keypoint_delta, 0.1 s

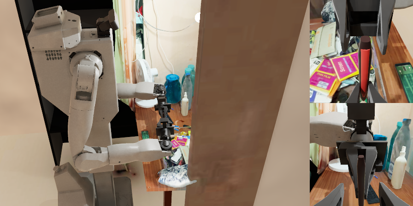R 54 1150 1500, -5 -14 99, 100 -8 4, 40. L 54 1178 1547, 6 40 -92, -100 9 -3, 9. Camera 1330, 0 56 83, 100 0 0

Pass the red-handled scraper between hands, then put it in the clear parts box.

R500496513495500500504499500 L501498502509498499490500498
